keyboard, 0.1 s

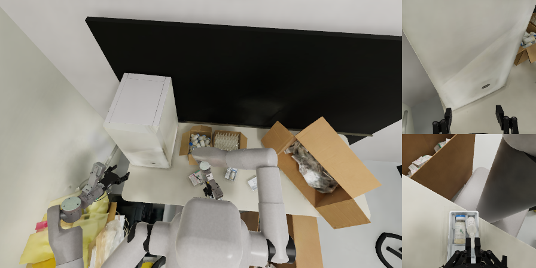R 86 1073 135, 26 79 -55, -91 0 -42, 6. L -384 894 226, 35 58 73, 89 3 -45, 70. Camera 1164, 1 90 44, 100 -2 0

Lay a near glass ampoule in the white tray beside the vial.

R> a2 f4 w4 x3
